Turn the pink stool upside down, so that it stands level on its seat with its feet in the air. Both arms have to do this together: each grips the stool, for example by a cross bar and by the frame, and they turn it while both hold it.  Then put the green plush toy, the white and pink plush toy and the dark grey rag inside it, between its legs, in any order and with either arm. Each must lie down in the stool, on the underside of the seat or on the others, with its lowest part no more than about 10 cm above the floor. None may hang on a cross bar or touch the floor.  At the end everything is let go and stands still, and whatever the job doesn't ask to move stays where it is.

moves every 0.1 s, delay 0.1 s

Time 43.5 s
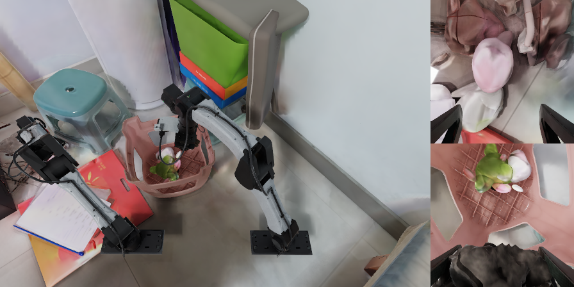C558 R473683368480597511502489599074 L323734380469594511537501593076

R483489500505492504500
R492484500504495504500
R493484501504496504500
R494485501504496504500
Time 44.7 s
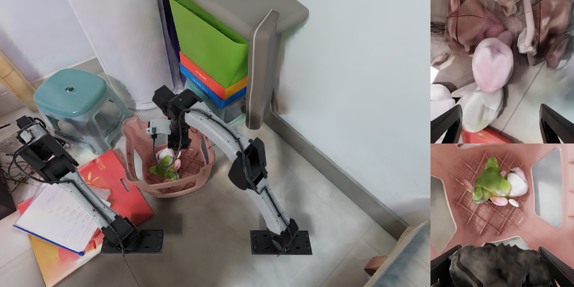C558 R467683369477596514493484599074 L323734380469594511537501593076

R500495498
R500495498
R500496498
hold
hold
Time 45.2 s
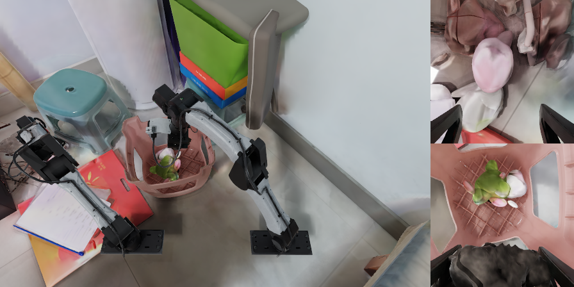C558 R466681369475596514493484598074 L323734380469594511537501593076

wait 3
R503519499496500496500 L489509498500497500500
R506537499493500492500 L479517497500493500500
R511564497489500487500 L475531497499493500500
R515589496485500483500 L481553490497493497500
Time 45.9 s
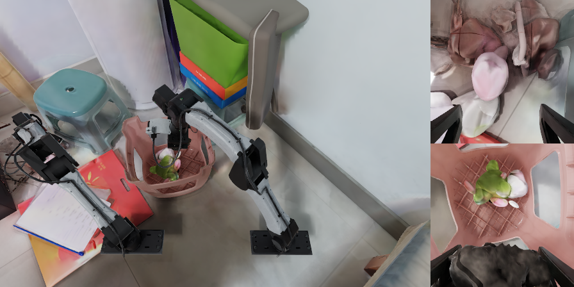C558 R466682368475596514493484598074 L320730383466593514536499593076

R518607495483500480500 L488566487495496495500
R520612494483500480500 L490564489495497496500
R521608493485500482500 L492547491496498497500
R523603493487500484500 L495534491497499498500
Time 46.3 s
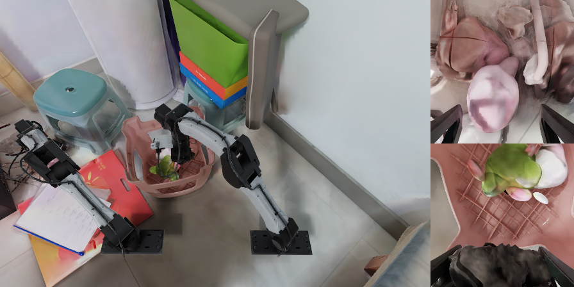C558 R469709366492600499491500600074 L314743383467593512531499595076

R521590494491501488500 L497525490497499498460
R520579496493501491500 L497523490497499498460
R519565496495501492500 L498523491497499498460
R518559497495501493500 L502528489496499497463
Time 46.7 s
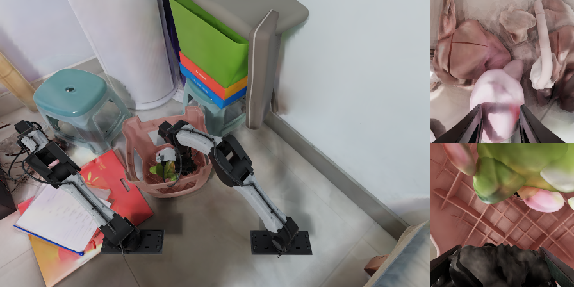C558 R471731365498600493491507599074 L312743384466593513531498595037

R518548496495501493500 L504531486495499496475
R518539495495501493500 L505534485494499495500
R518532495496500494517 L505516486495499495500
R516528497496500494517 L504497486495499496500
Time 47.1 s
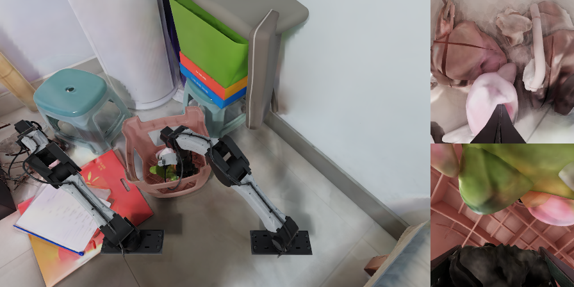C558 R471740365499600492491508599077 L311743384465593514531498595000

R517527495496500494510 L505477488496499497500
R517526496496501494500 L504458492497500498500
R517509497496501494500 L510434496499500500500
R517493498496501494500 L512414501502501503500
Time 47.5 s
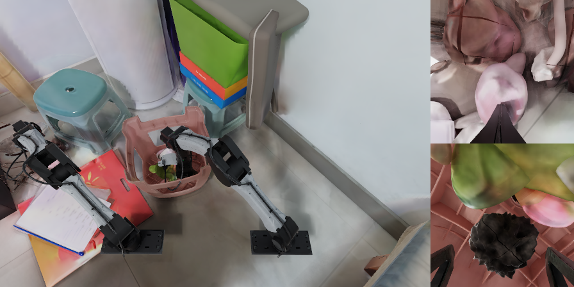C558 R471740365499600492491507599090 L316741378474596505530503595000

R514473502497501495500 L522402502503501503500
R507454511500501499500 L530393503504502503500
R504436522505504504500 L539398503504503503500
R506425528507506508500 L548408505503504501500
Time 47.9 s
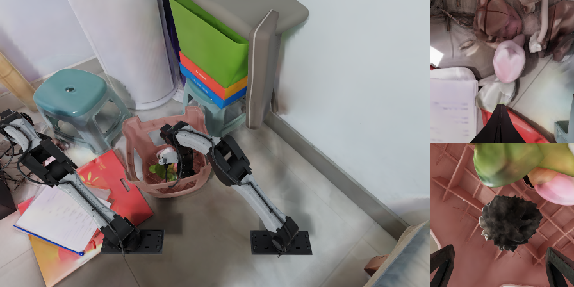C558 R474732363504599487492513599090 L323718374478597503530504595000

R513419525508509509500 L556418505502505500500
R520419518507511509500 L558423505504505500500
R528424506505512507500 L562427506505505501500
R532427498504513506500 L566429506506505501500
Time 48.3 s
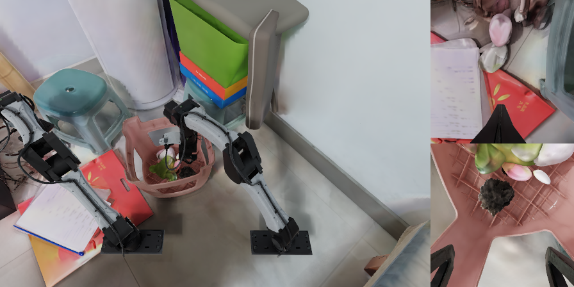C558 R478704369494600496499504600090 L340697374482598501535506593000

R541434492504514505500 L572436508506506502500
R549441489503515504500 L576442508506506501500
R562457484501515500500 L580451507506507501500
R570470482500514497500 L581457507507506501500
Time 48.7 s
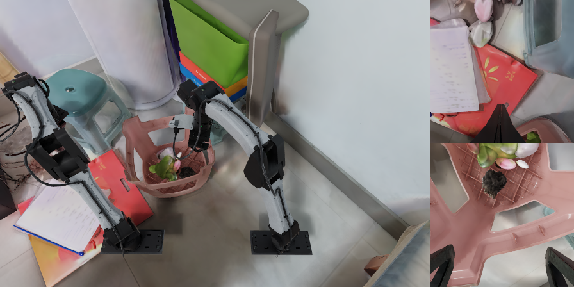C558 R488681367486599504509497600090 L359683376482598503542505591000

R576489482499512493500 L582463505507506501500
R579501483498510490500 L583468504507506501500
R571511486497508488500 L583474501506506500500
R561514489498505488500 L583478499505505500500
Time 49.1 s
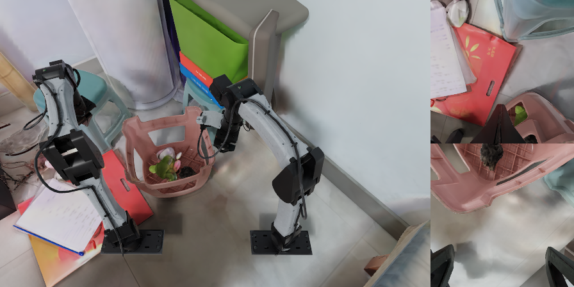C558 R511669361487599508524495597090 L385674380483598508551502586000

R539514493497502490500 L581484496504505500500
R523512498498500492500 L580488493504505500500
R512512501498499494500 L578494490503505500500
R511512500497500495500 L577497489502505500500
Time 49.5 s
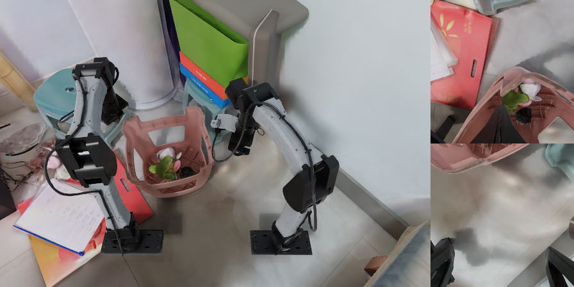C558 R524670358493599509527494596090 L416673381486599509561501579000

R510510501497500495500 L575503489502504500500
R509510501498500495500 L574508488501504500500
R507509501498501496500 L570513486501503499500
R505507500498501497500 L568516486501503499500
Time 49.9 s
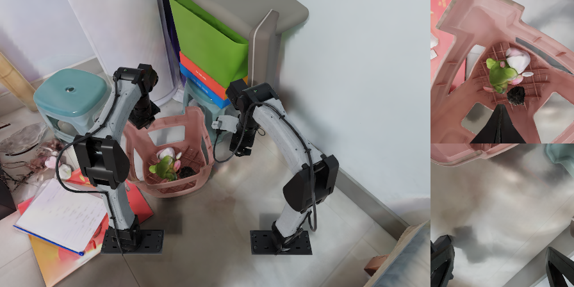C558 R525671358495600508527493596090 L439677379487599507568504573000

R503504501 L556517487500502499500
R501504501 L547517488499502499500
R500504501 L528511492
R499503500 L515505494
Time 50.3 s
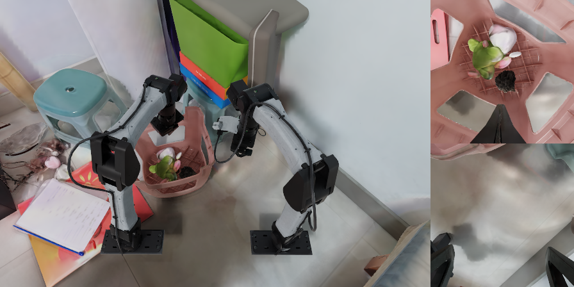C558 R526672358497600508527493596090 L460683376488599507573504569000

R499503500 L507500496
R499502500 L505499497
L505499497
L505499497
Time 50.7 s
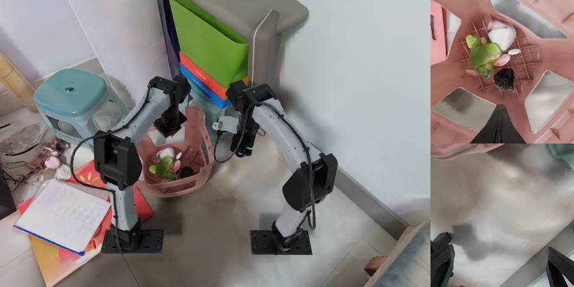C558 R526673358498600507527494596090 L462684376488599506572504570000

L505498496
L504497497
L502495498
L500495499
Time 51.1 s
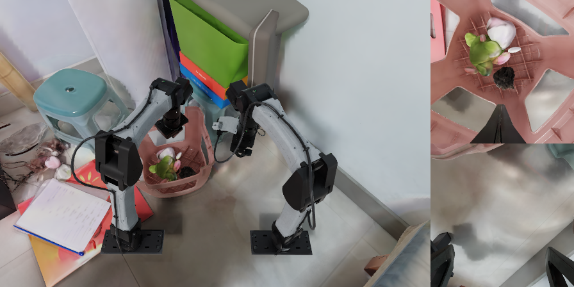C558 R526673358498600507527494596090 L463685375488599506572505569000

L500494500
L500494500
L500495500
L500497500
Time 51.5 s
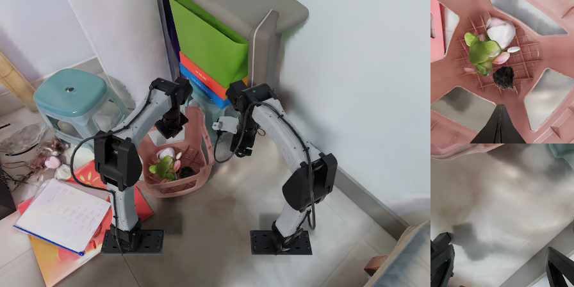C558 R526673358498600507527494596090 L463685375488599506572504569000

hold
hold
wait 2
L484495501500498500540
L468490503500496500540
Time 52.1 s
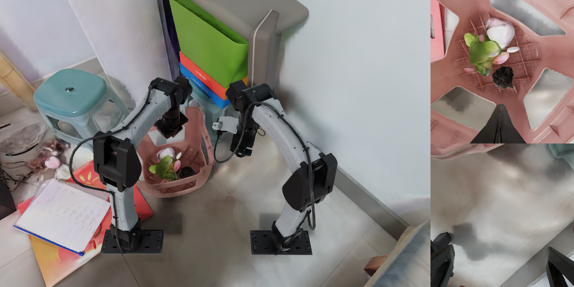C558 R526673358498600507527494596090 L463684375488599507572503569000

L446484503500494499540
L428481503500493499536
L420483500499494499526
L420486498499495499508
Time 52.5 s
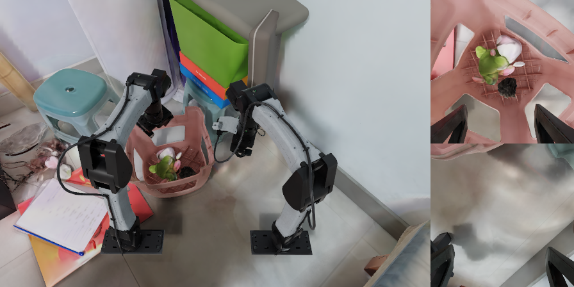C558 R526673358498600507527494596090 L450679377490599509566500575066

L421491497498496500500
L421494496499497500500
L421498498500497500500
L421501498500497500500
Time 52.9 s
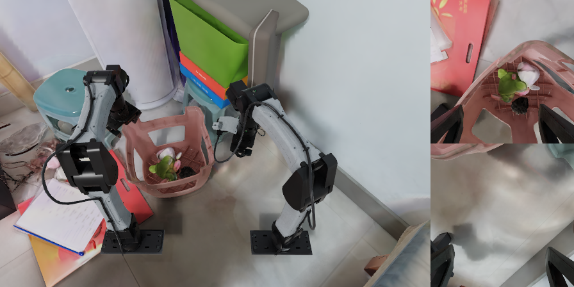C558 R526673358498600507527494596090 L419676376489599507555500583074

L422508501501498500500
L422517505501498500500
L423530505498498500500
L425537503497498500500
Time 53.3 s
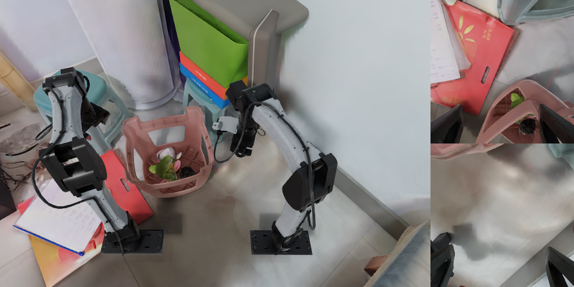C558 R526673358498600507527494596090 L392677374487599509547498588074

L426540503497498501500
L426541503498498501500
L427545503499498502500
L428548502499498502500
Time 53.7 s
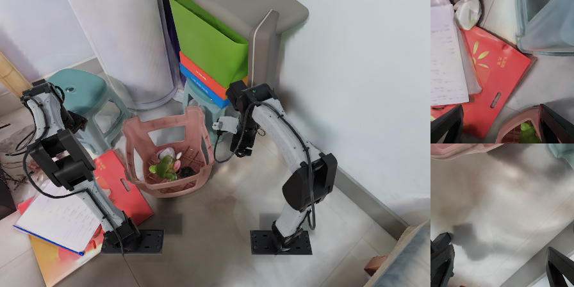C558 R526673358498600507527494596090 L368689374485599507541499591074

L431551502499497503500
L432554503499497504500
L434557504499497505500
L435560504499497506500
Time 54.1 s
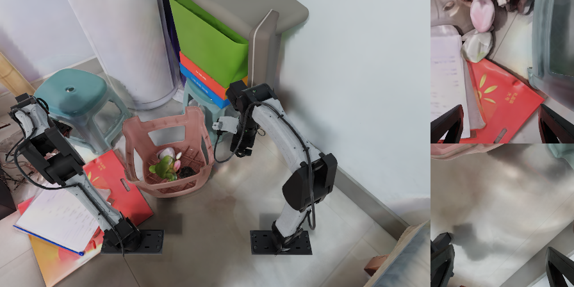C558 R526673358498600507527494596090 L346705376481598509536498593074

L437561502499496507500
L439562501499496507500
L448554499499496507500
L456548497498497506500
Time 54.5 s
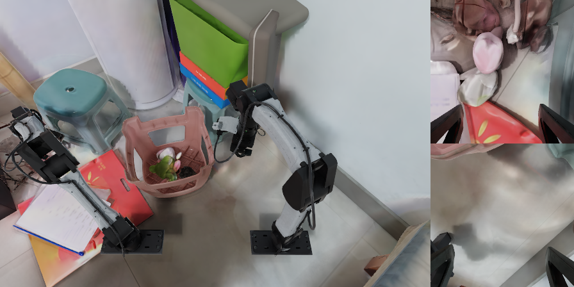C558 R526673358498600507527494596090 L327723380473596512532498595074

L472531495498498504500
L482519494498499503500
L488510494498499502500
L490510493497500501500
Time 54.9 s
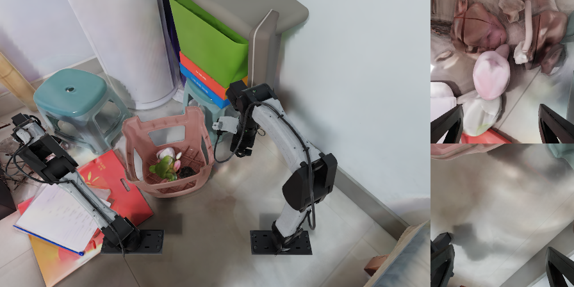C558 R526673358498600507527494596090 L321730381469594512530498595074

L491510493497500501500
L491510493497500501500
L493511492497499500500
L495510494
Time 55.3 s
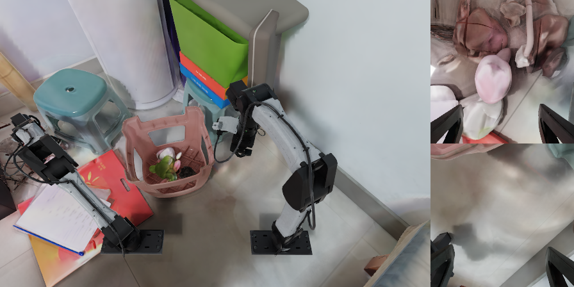C558 R526673358498600507527494596090 L319731380468594511531499595074

L498505497
hold
hold
hold
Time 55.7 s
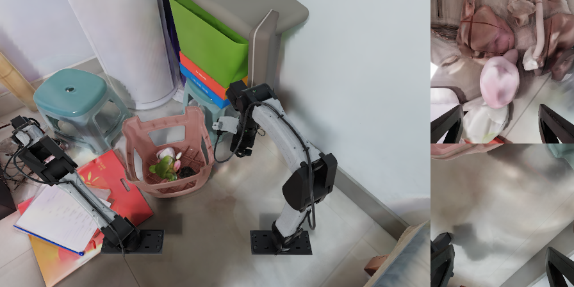C558 R526673358498600507527494596090 L318733379468594509530501595074

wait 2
L499512499500497500500
L497525497500494500500
L494535497500494500500
L494539496500494499500
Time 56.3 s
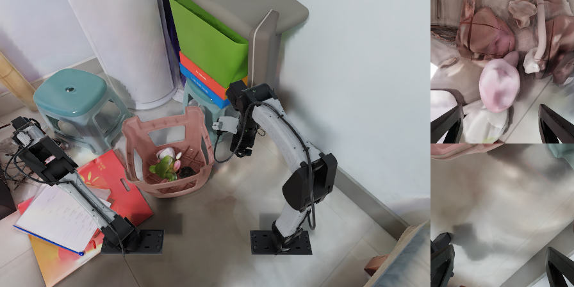C558 R526673358498600507527494596090 L317736379467594509528501596074

L492537497500495499500
L488531500501496500500
L488518501502497501500
L491510501502498501500
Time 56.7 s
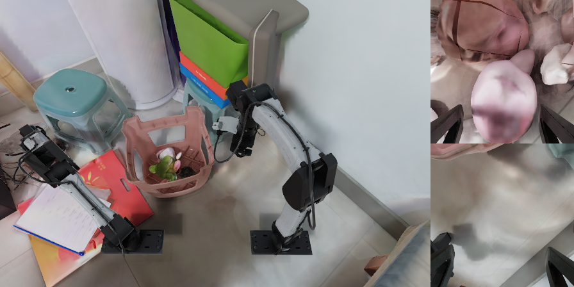C558 R526673358498600507527494596090 L316748378469595506526502597074

L494503501502498501460
L495501502502498501460
L497502501501498501460
L497503501501498501460
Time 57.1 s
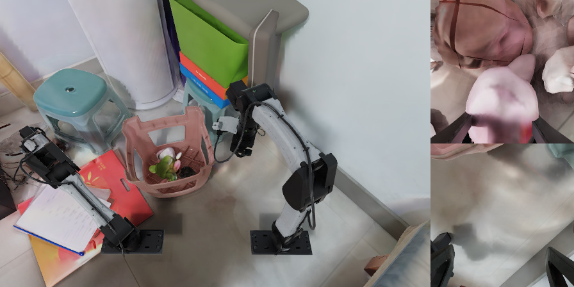C558 R526673358498600507527494596090 L315749378468595507525502597045

L498502501501498501460
L498502501501498500460
L498502500
L499502500
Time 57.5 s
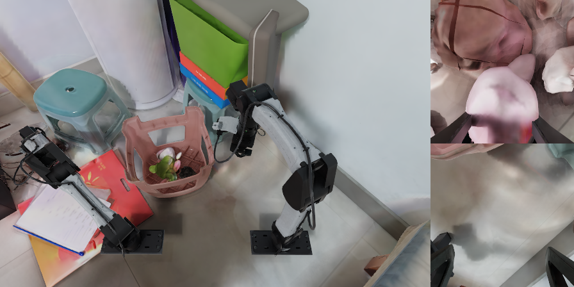C558 R526673358498600507527494596090 L314749379468594507525502597045

L500502499
L500502499
L500502499
hold
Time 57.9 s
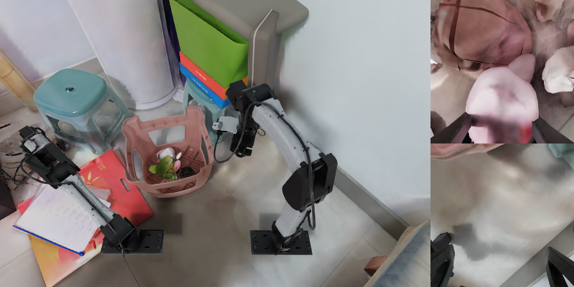C558 R526673358498600507527494596090 L314750379468594507524501597045

L500502499
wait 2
L500489499
L500478499
L500461500
L499444502
L503422505502502503490
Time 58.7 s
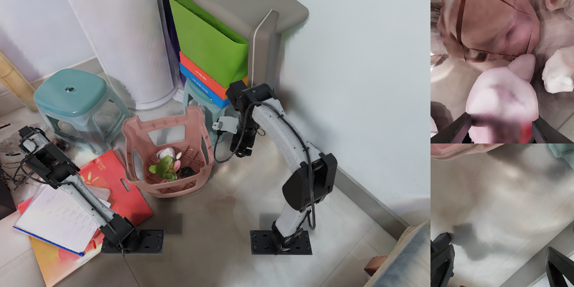C558 R526673358498600507527494596090 L316749376472596503523503597045

L507402507503503504490
L516386509504504505490
L524382512504506507490
L536390509503507506490
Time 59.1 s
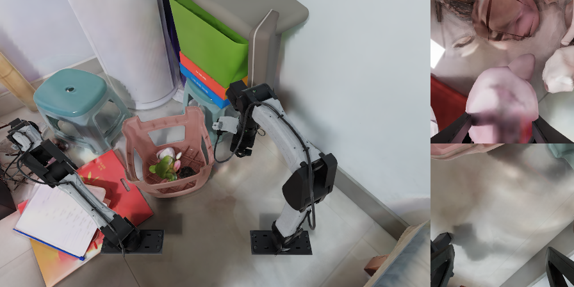C558 R526673358498600507527494596090 L321730373477597499524507597045

L550404506501509503490
L560421501499510500490
L563430497498510500490
L567435495499510500490
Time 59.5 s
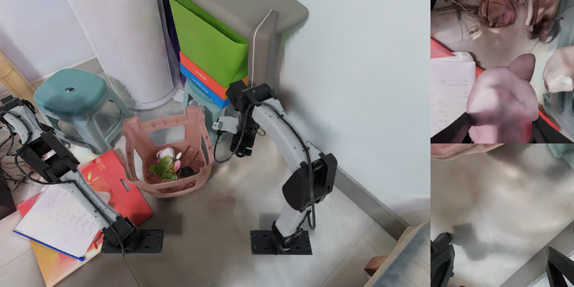C558 R526673358498600507527494596090 L335703374476597500531507595045

L569436495500510501490
L573439496501510502490
L575444496501510502490
L579451495502509502490
